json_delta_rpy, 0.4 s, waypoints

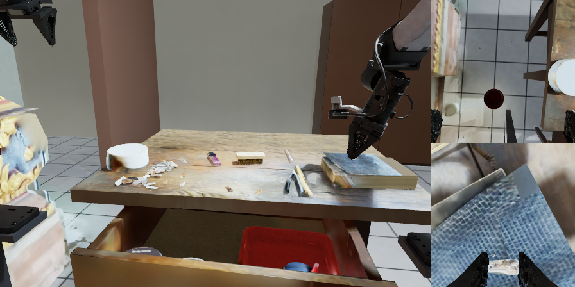R 331 -306 55, 6 33 -94, 89 -44 -9, 25. L 282 452 313, 47 2 -88, 2 -100 -1, 94. Camera -409 -67 287, 95 12 -29, 13 -99 0

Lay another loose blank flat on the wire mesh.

{"right": {"position": {"x": 15.8, "y": -4.6, "z": -0.6}, "rotation": {"roll": 1.9, "pitch": -6.0, "yaw": 0.2}, "grip": 0.16}, "left": {"position": {"x": -0.1, "y": -0.1, "z": 0.2}}}
